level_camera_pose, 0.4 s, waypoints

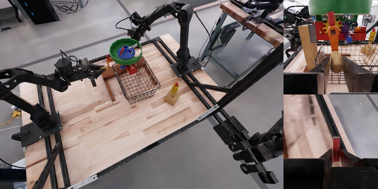R -82 706 846, -57 82 0, -12 -8 99, 11. L -217 593 511, 90 9 42, 42 2 -91, 19. Camera 774, 1 87 50, 100 -1 0
R480677462443582500488492599011 L446648378590509542542502409019

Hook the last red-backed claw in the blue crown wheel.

R475637477441575529480452585000 L446648378590509542542502409000
